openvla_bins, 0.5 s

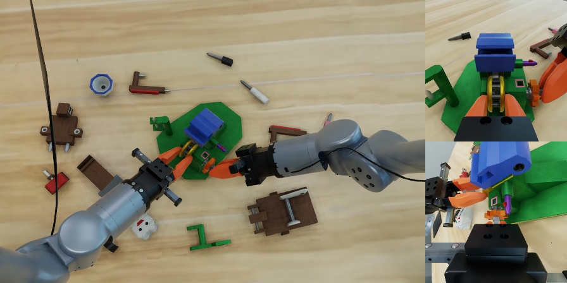R 7 57 724, -83 20 52, 45 -30 84, 10. L -57 27 716, 58 -50 64, 76 63 -19, 20. Camera 756, 0 -30 -95

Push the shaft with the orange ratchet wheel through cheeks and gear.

123 123 129 128 128 128 0 128 128 128 128 128 128 15
